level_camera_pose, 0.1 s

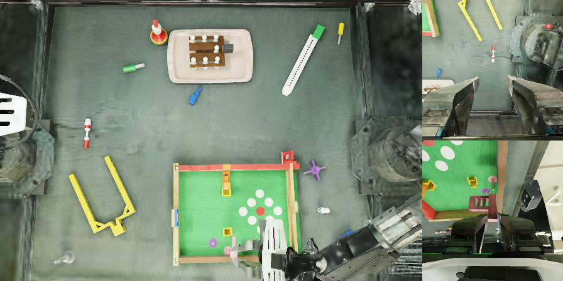R 66 745 -105, -58 81 -2, -3 -5 -100, 13. L -298 519 116, 0 100 0, -100 0 0, 36. Camera 858, 2 98 18, 100 -2 0
R517686224442581498497495400013 L426630279500600500400500500036

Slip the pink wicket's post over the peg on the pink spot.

R515688222440580499502500400000 L426630279500600500400500500037
